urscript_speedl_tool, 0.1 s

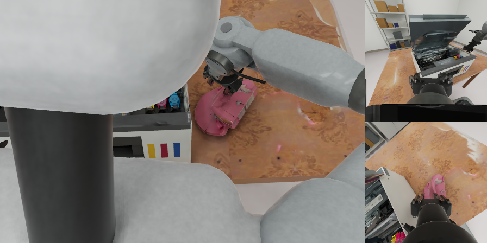R 89 931 671, -3 94 34, 83 22 -52, 37. L -395 795 455, 31 56 77, 93 -2 -36, 89. Camera 1028, 0 85 52, 100 0 0

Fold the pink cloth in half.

speedl(in_tool([-0.006, -0.002, 0.002, 0.00, 0.00, 0.00]), a=5) # right
rq_move(149) # right
speedl(in_tool([0.000, 0.000, 0.000, 0.00, 0.00, 0.00]), a=5) # left
rq_move(0) # left
